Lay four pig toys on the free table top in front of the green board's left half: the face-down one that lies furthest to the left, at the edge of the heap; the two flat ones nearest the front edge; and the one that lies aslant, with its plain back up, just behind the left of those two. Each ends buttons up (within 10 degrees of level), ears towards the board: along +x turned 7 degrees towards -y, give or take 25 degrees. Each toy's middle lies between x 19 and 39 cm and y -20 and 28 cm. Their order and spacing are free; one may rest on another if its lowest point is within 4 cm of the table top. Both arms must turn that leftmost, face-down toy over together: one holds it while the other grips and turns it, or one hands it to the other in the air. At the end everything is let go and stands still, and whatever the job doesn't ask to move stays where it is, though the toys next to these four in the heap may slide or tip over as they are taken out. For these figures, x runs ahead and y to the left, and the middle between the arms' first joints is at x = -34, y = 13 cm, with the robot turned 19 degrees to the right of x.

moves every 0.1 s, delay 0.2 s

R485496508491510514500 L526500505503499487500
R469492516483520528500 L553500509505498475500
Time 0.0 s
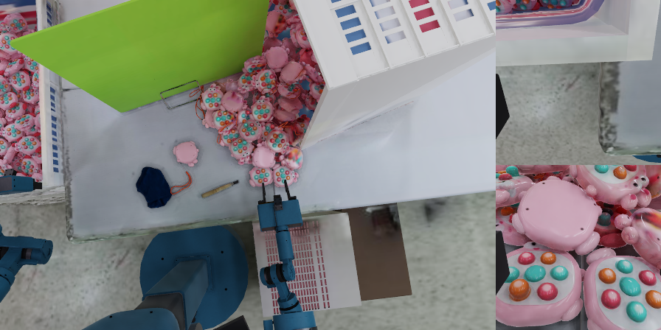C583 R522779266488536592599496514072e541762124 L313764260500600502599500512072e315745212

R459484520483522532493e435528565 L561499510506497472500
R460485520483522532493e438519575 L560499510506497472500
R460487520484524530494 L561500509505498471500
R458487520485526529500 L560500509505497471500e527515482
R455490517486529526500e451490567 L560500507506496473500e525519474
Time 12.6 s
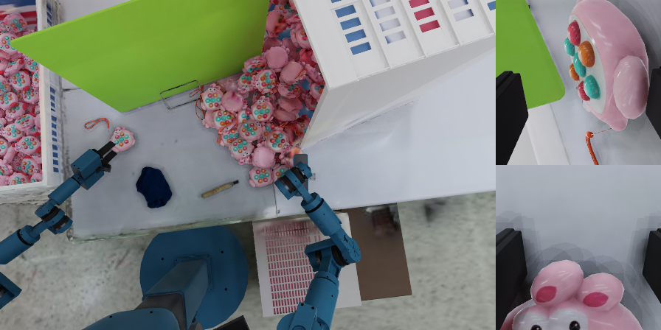C583 R548801272512599499499500400055e574748211 L371789299547550573474587458054e285752187

R500500502500500500460 L501468483490489475505
R500500501500500500460 L506475481487485466505
R500500500500500500461 L507481479485484462507
R500500500500500500461 L507483479484482459505
R500500500500500500461 L507485479483482458505
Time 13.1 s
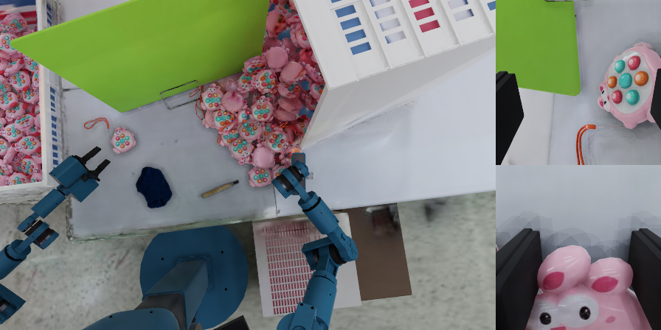C583 R545801272511599499499499400040e572749212 L371771289553540575523578442060e287759173

L508486478482483458500e536520458
L509489480480485459500e497502479
L509493481479489460500
L510495482476492459505
L509497484474493458505e485495494
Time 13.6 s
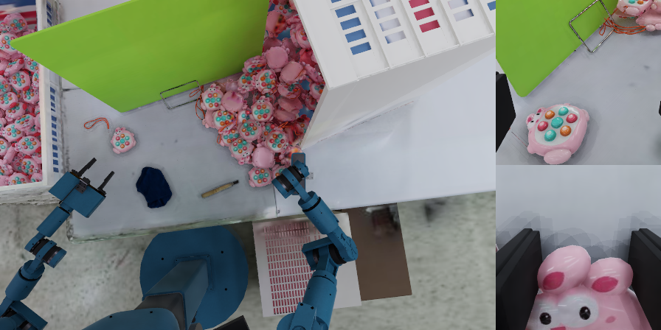C583 R545801272511599499499499400040e572749212 L377762279554523581581509442066e300769155

L510499487474496459500
L510501489476498461500
L509501490475499460500
L510502490475500460500
L509502491475500461500
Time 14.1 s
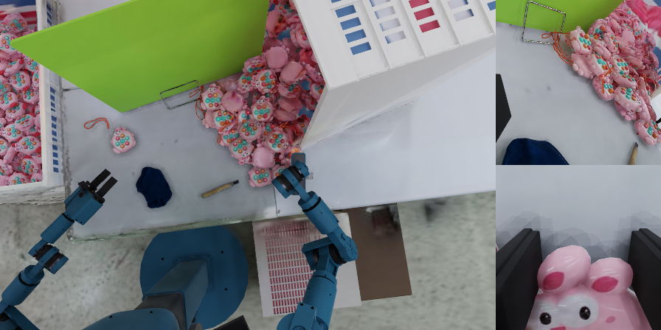C583 R545801272511599499499499400040e572749212 L385760270565513575555424466071e296768151

L510501491475500460500
L504501496487500478500
L497502501499499497500e499500498
L496501502
L496501502
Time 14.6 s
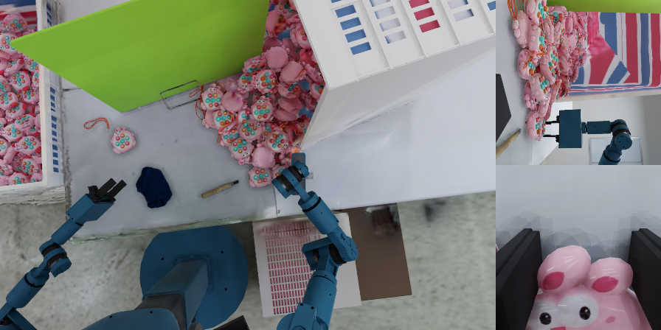C583 R545801272511599499499499400040e572749212 L391760265571499571498400501071e297769148

L496500502
L496500502
L498500501
hold
hold
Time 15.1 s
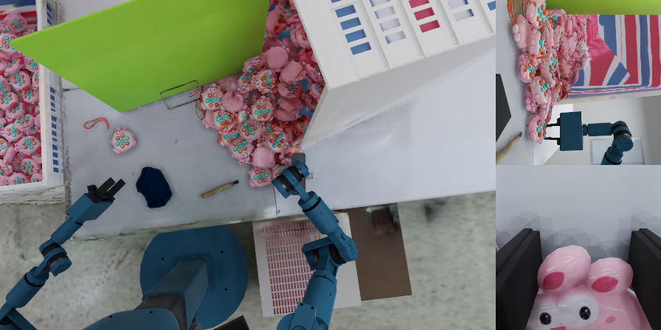C583 R545801272511599499499499400040e573749212 L390760266570499571499400499071e297769148

hold
hold
R507499492
R513498484
R516496480
R517493479
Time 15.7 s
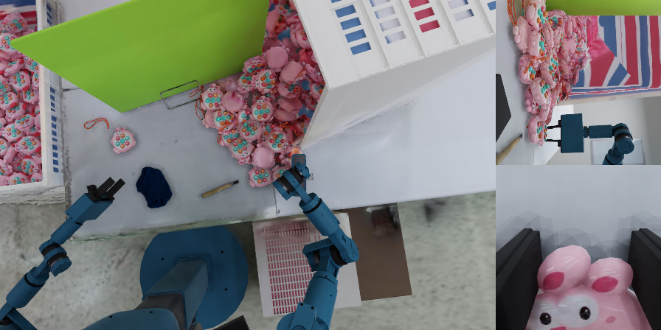C583 R546801272511599500499500400039e573749211 L390760266570499571499400499071e297769148

R512476485
R508459491
R492455500502494501490
R478456506502489501490e484496527
R460471513502483502490e472500531
